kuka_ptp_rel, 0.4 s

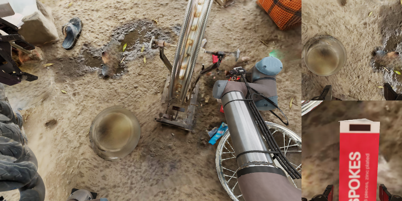R joints -91 -128 -82 -60 90 12, 699 -444 32, 0 0 -100, 20 98 0, 77. L joints -73 -94 -58 -112 84 87, 523 293 524, 14 -7 -99, 93 36 10, 87. Camera 364 -80 845, 28 11 -95, 15 -99 -8

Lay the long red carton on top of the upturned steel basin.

R: PTP_REL {A1 -0.08, A2 0.07, A3 -0.09, A4 0.26, A5 0.05, A6 -0.10}
R: GRIP(33.2)
L: GRIP(87.6)
